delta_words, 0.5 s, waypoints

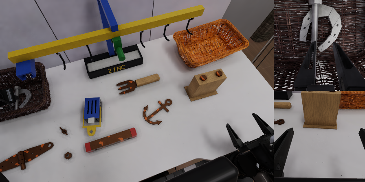R 345 545 166, -34 7 94, 94 -1 35, 97. L -465 585 266, -3 90 44, 96 -10 27, 25. Camera 655, 0 89 46, 100 0 0

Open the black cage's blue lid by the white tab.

L right 38 up 93 near 34 tipaway 12 cw 1 tipleft 6 open 1
